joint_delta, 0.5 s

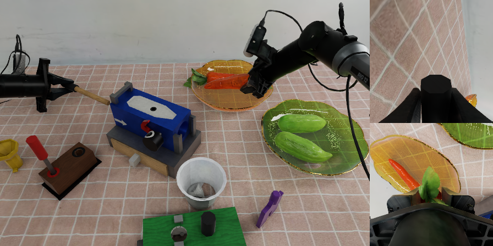R joints 7 137 -123 31 50 -77, 583 -139 96, 45 43 -78, -87 40 -28, 36. L joints 23 154 -138 -65 62 -6, 628 364 70, 64 -59 -49, 43 -26 87, 20. Camera 13 19 529, 70 1 -71, -1 -100 -3

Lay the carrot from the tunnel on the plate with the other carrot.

R506542468487462502464 L500500500500500500480
